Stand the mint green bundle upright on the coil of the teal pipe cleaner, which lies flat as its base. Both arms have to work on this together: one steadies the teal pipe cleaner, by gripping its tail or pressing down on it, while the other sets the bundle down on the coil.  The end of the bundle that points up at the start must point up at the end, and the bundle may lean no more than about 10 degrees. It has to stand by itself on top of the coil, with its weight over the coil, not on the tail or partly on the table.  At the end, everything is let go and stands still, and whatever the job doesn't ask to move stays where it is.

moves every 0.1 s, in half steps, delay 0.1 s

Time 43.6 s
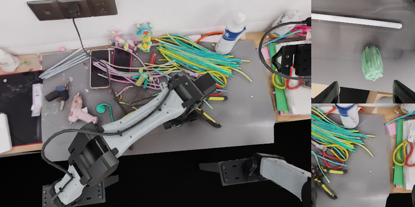C574 R590620315494588548600501510098 L521678285501600491595502530057

hold
L504508501
L510516499
L514534498
L517546496
L507550495
L495556491495500505500
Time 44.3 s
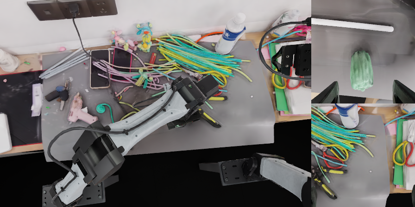C574 R590620315494588548600501510098 L525683286504600492596499530057

L486548488495500507500
L486538488495500507500
L485522490495500505500
L487516490497500506500
L487514490497500506495
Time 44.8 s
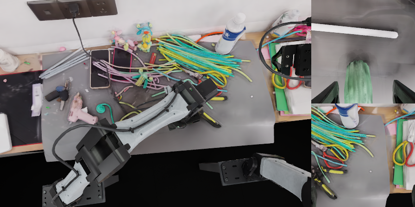C574 R590620315494588548600501510098 L525689286503600492595499530057

L487514490497500506495
L487514490497500506494
L487514490497500506494
L489510492497500504494
L494506497498500502494
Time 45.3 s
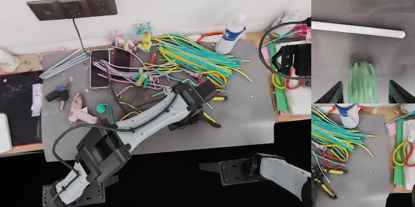C574 R590620315494588548600501510098 L524690285502600491595501530047

L496502499500500500494
L498500500500500500494
L498498500500500500494
L500496502500500500494
L500496502500500500494
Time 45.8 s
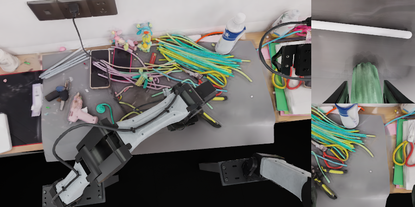C574 R590620315494588548600501510098 L524691284501600490595502530036

L500496502500500500494
L502496502500500498494
L502496502500500498494
L502496502
hold
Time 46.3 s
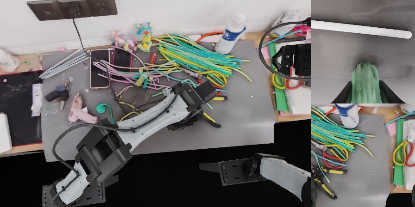C574 R590620315494588548600501510098 L524691284501600490595502530026

L502496502
L504496503
R492502499500498498500 L507476507503500496500
R484504496500496498500 L510454514505500493500
R465512489500490498500 L485432518505500493500
R450514485500486498500 L457416520505500495500
R430516480502482498460 L409412529505500495500
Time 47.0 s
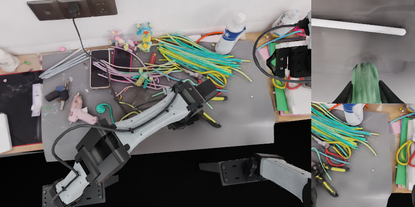C574 R586622314492589546599501515098 L523687285501599490595502530026

R421518477502480500460 L376414537507502495500
R405528470502476500460 L339438536
R395534469502474500460 L324460533500506502500
R384542465500470500460 L318482531500508502500
R380546463500470500479 L320494529500510502500
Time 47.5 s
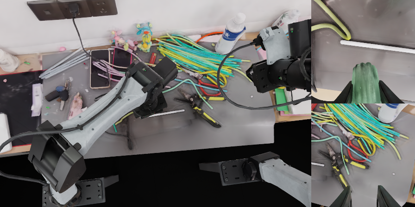C574 R565629308483589542593500537019 L495675292503599490594501535026

R372554462500468500495 L329502524502514502500
R368556461498466498500 L340508530504516501500
R364564460498466498500 L363518527506516501500
R360574462497464495500 L380524523506516503500
R360580460497462495500 L413526512504516503500
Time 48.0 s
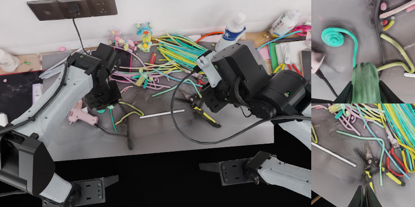C574 R534641300470589534576500565004 L462678299504599488593501536026

R360580460497460495500 L439522505504514503500
R365580458497460493500 L466512499504512503500
R367582457497458493500 L480504495501508504500
R368578459497456495500 L486500496501506504500
R368570463498454500500 L486498498503504505500
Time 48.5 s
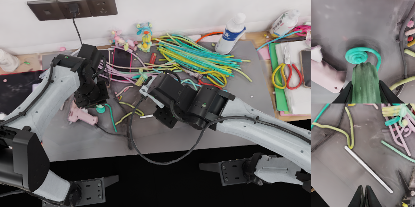C574 R505660291467592522555499584004 L453681300504599488595500531026

R370556465499456504500 L486498498
R374552466499456504500 L486498498
R387548468499458504500 L488498498
R397548471499460506500 L492496501
R415540474499466506500 L496496501
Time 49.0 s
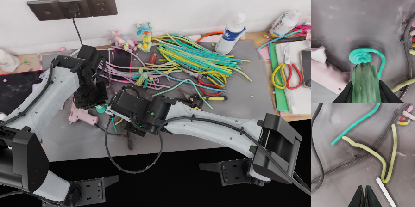C574 R482678285466593512532499595004 L452682300502599489596501530026

R424534477499468506500
R442520482499476506500
R452508485501480508500
R465496489501486508500
R471490492499490508500
